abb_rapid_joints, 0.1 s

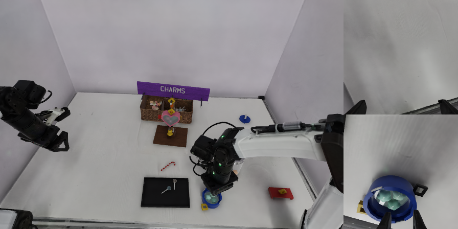R joints 54 99 61 -55 -1 28, 165 -172 48, -4 -3 -100, 44 -90 1, 23. L joints -3 72 65 -68 5 16, 249 375 178, 24 -8 -97, -33 -94 0, 84. Camera -163 -11 691, 75 0 -67, 2 -100 2
T_ROB_R: MoveAbsJ [53.7,99.4,61.2,-54.6,-0.8,27.5], vmax, fine, tool0;
T_ROB_R: g_MoveTo 23.1;
T_ROB_L: MoveAbsJ [-3.0,71.8,64.5,-68.3,4.6,15.8], vmax, fine, tool0;
T_ROB_L: g_MoveTo 83.5;

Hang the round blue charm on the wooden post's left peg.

T_ROB_R: MoveAbsJ [53.6,97.8,62.6,-56.0,-0.8,27.4], vmax, fine, tool0;
T_ROB_R: g_MoveTo 22.2;
T_ROB_L: g_MoveTo 84.0;
